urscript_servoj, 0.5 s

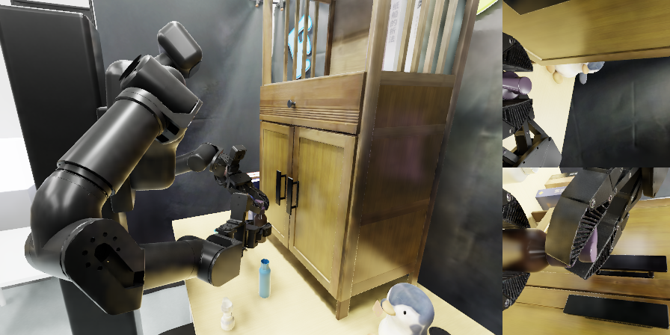R joints 38 -37 18 -118 -12 -10 9, 292 -80 232, 71 66 -25, 68 -73 0, 43. L joints 10 25 -32 -137 -2 40 -36, 292 -87 302, 29 -87 -40, -95 -32 0, 29. Camera -26 -759 644, 37 89 -27, 92 -39 0
servoj([0.6606, -0.6491, 0.3117, -2.0672, -0.2010, -0.1793, 0.1533]) # right
rq_move(151) # right
servoj([0.1811, 0.4424, -0.5588, -2.3920, -0.0356, 0.6909, -0.6259]) # left
rq_move(185) # left

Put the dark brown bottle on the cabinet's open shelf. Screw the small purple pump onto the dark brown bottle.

servoj([0.6532, -0.6857, 0.3045, -2.0518, -0.2164, -0.2071, 0.2056]) # right
rq_move(255) # right
servoj([0.1719, 0.4589, -0.5599, -2.3890, -0.0245, 0.6781, -0.6545]) # left
rq_move(255) # left
